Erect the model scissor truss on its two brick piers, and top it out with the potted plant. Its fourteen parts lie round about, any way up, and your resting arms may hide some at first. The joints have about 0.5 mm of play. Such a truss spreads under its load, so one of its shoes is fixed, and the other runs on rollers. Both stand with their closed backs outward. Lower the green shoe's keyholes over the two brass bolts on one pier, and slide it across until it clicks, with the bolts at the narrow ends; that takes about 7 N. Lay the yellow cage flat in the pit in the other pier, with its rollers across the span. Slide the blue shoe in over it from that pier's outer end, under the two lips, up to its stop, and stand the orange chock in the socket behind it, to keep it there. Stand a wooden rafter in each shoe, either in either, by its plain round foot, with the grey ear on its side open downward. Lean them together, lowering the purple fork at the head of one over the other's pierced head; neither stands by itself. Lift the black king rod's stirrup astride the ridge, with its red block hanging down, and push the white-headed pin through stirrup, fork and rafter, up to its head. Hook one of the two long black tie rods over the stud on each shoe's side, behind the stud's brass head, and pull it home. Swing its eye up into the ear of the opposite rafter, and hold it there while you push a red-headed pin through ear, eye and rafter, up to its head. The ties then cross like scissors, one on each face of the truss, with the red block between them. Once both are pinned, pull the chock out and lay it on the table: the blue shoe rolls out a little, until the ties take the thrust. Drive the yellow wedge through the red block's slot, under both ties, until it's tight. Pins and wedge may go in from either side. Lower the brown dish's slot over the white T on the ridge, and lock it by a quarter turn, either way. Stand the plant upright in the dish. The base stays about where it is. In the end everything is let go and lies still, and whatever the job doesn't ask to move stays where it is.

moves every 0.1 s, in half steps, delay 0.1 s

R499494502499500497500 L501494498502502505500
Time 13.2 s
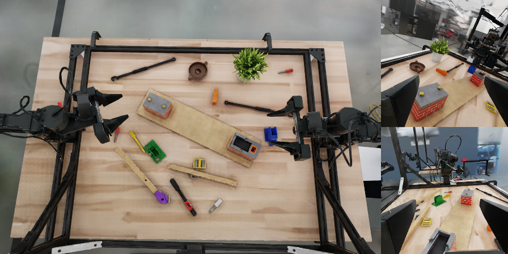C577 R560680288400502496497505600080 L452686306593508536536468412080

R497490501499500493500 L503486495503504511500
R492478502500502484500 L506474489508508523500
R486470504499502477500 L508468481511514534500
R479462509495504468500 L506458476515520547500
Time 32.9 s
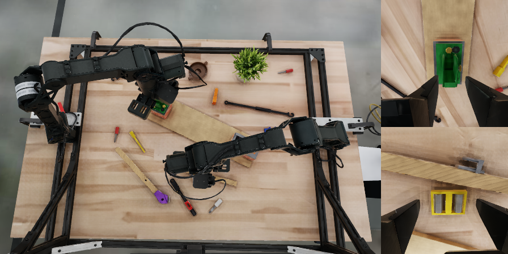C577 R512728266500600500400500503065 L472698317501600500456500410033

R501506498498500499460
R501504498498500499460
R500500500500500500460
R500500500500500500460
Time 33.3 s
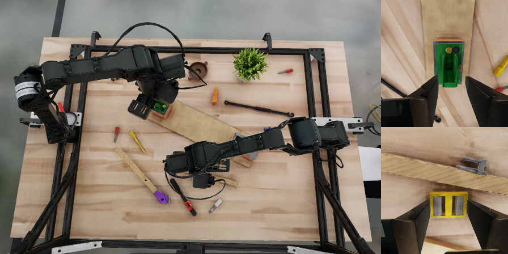C577 R512729266501600500400501503044 L472698317501600500456500410033

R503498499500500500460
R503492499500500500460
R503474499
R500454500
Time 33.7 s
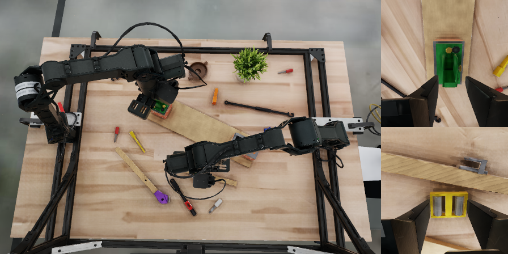C577 R512727266501600500400501503044 L472698317501600500456500410033

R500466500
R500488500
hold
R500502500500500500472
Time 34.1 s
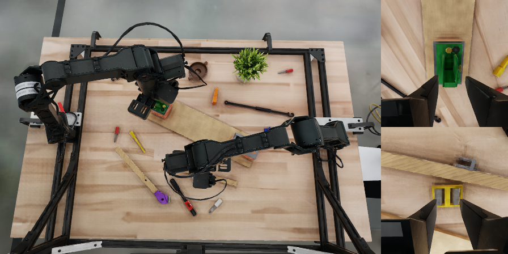C577 R512723266501600500400501503009 L472698317501600500456500410033

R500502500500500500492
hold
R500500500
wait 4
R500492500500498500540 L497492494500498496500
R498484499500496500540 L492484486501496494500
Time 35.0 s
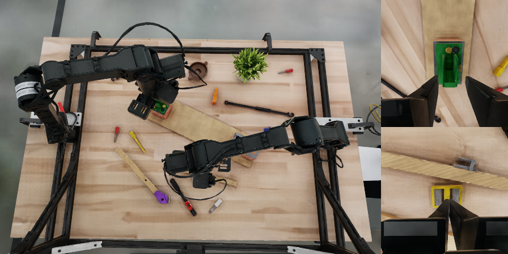C577 R511722266500600500400500503009 L472698317502600500456501410033

R500482500501498498540 L481468467503494486500
R503484499501498498540 L471456452503492481500
R500492500500498500528 L457450440501488473500
R500500500500498500514 L448448437501486469500
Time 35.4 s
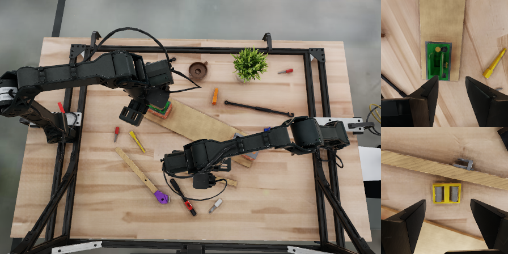C577 R512719266501600500400501502068 L467690309514599503462508408033

L441456436498486467500
L440462440495486468500
L437476445490486467500
L436482449489488466500
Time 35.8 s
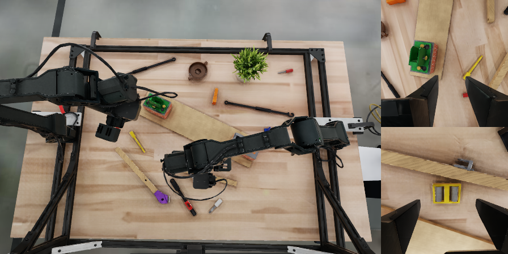C577 R512719266501600500400501501070 L455682296537593502474513404033

L438494455486490467500
L440500460483490468500
L449508468482492474500
L458510473483492477500
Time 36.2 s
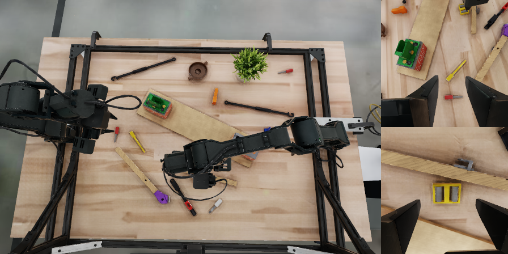C577 R512719266501600500400501501070 L443682288556583497484507402033

L469512481485494482500
L477514483487496486500
L487510491491498491500
L490506492494500494500
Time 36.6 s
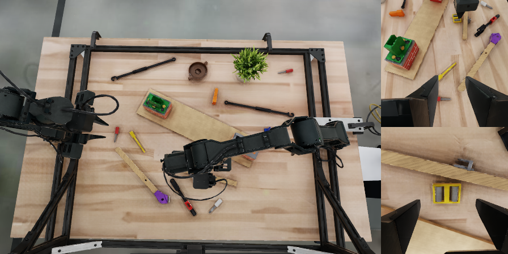C577 R512719266501600500400501501070 L439684285565576492487500401033

L496502498
hold
hold
hold
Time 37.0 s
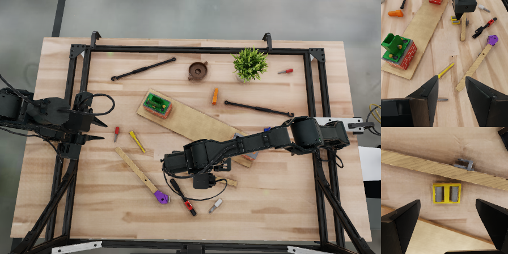C577 R512719266501600500400501501070 L438684285566575491487499401033

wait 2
R498522499
R498542499
R500534500
R500526500
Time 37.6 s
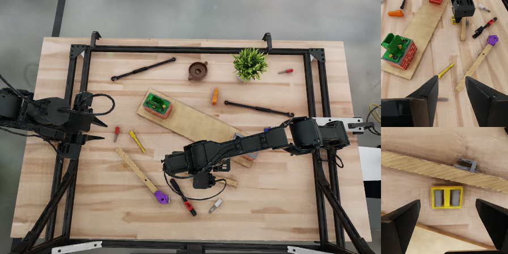C577 R511725266501600500400501501070 L438684285566575491487499401033

R498524499
R500522500502500501486
R500514500500500500486
R500504500500500500460
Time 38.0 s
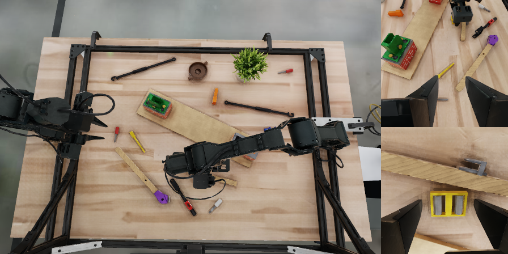C577 R512728266501600501400501501057 L438684285566575491487499401033

R500502500500500500460
R498500499500500500460
R500498500500500500460
R500496500499500502460
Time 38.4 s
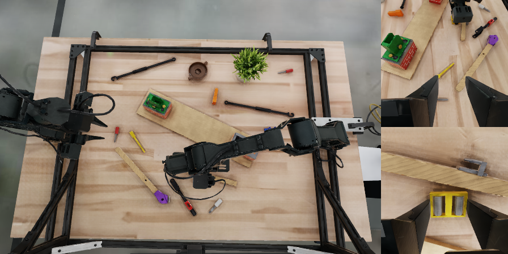C577 R511729266501600501400501501044 L438684285566575491487499401033

R501494498500500500460
R500474500
R501454498
R502468501
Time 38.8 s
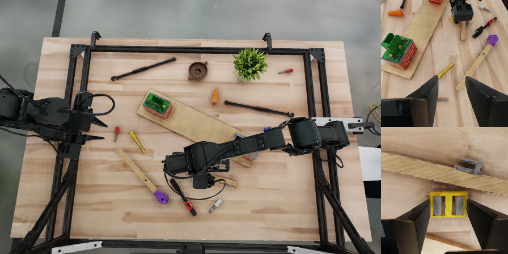C577 R511724266501600500400501501044 L438684285566575491487499401033

R500486500
hold
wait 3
R509490505500504500490
R517480511499510502490
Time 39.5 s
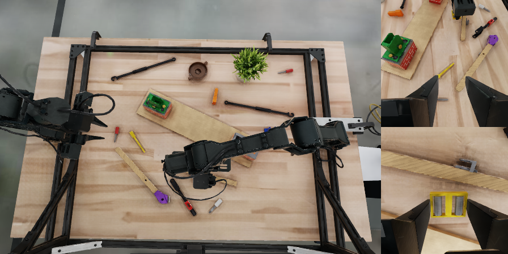C577 R512722266501600501400501502044 L438684285566575491487499401033

R539454517500520504490
R557430522501526507490
R584426534502532505490
R602430542500534504490
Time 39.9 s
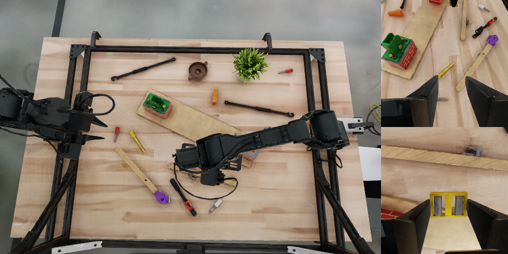C577 R522710270497600501402497518044 L438684285566575491487499401033

R607470549498530499490
R601504548497526494490
R581528540496520491490
R561530531496516495490
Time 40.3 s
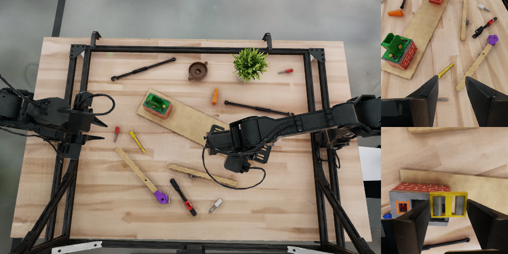C577 R542707279500600501407500537044 L438684285566575491487499401033

R538524518496510498490
R522516510498508499490
R507506504
R504502502
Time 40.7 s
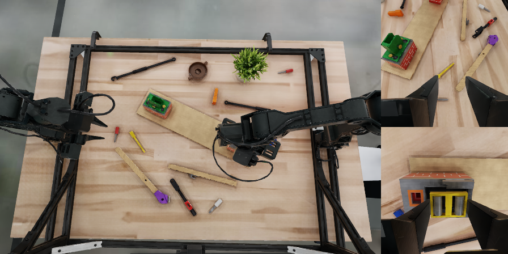C577 R548710282501600499409501542044 L438684285566575491487499401033

R500498500
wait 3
R500508500501498498490
R498516499
R498520499
R498518499
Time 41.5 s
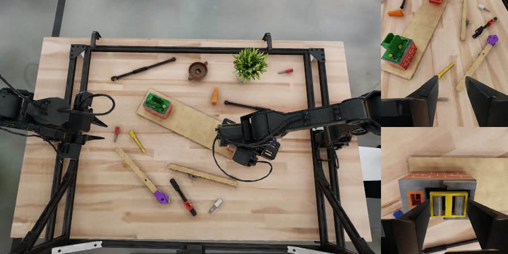C577 R547712282501600499409501542044 L438684285566575491487499401033

R500514500
R500512500
R500508500502500501514
hold
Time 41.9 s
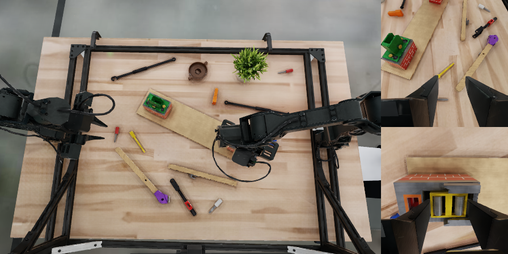C577 R548714282501600500409501542044 L438684285566575491487499401033

R502496501
R499492502500500500496
R499478502
R497466501
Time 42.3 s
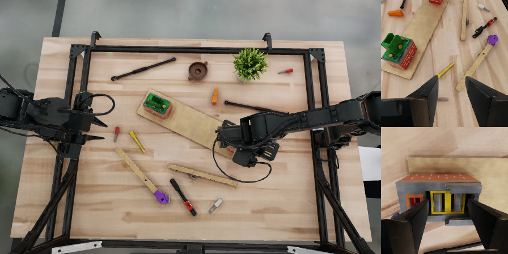C577 R547713282500600500409500542046 L438684285566575491487499401033

R498460499
R500462500
R499476502
R499492502
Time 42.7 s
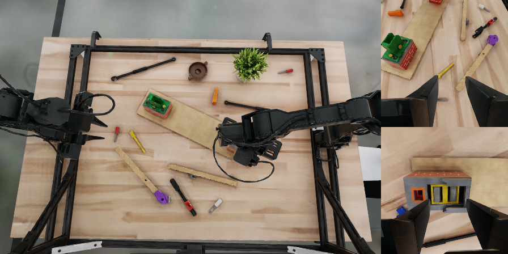C577 R547706282501600500409501542045 L438684285566575491487499401033

hold
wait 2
R514500503504496500500
R528498506507492499500
R563500523520484497500
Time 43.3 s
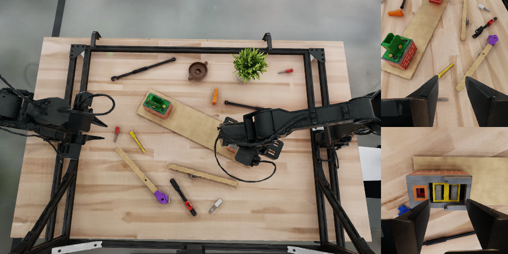C577 R550706282501600502408500539045 L438684285566575491487499401033

R587498536529478497500
R599510540530462496500
R601524537527452492500
R582536524519454490500
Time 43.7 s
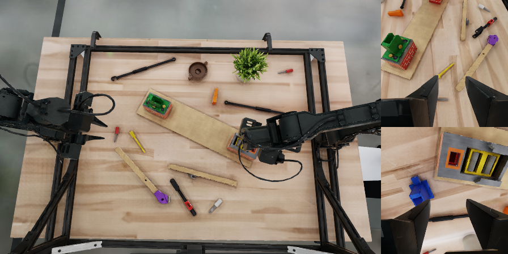C577 R568707289501598520401498515045 L438684285566575491487499401033

R560542512512462491500
R536530506507476495500
R522520505504486497500
R510508503
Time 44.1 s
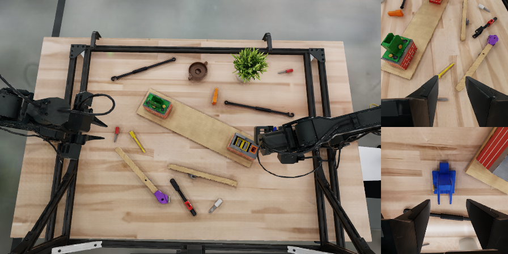C577 R577712291500597526400501496045 L438684285566575491487499401033

R504504502
hold
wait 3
R499522506
R496540511
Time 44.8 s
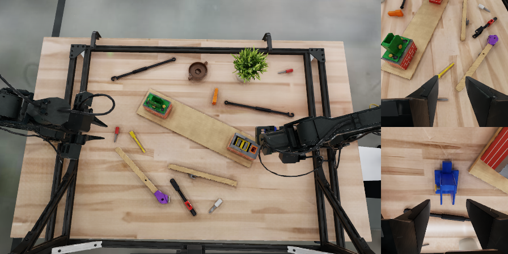C577 R577714292500597526400501496045 L438684285566575491487499401033

R500534509
R499524506
R499524506
R499520506502500501489
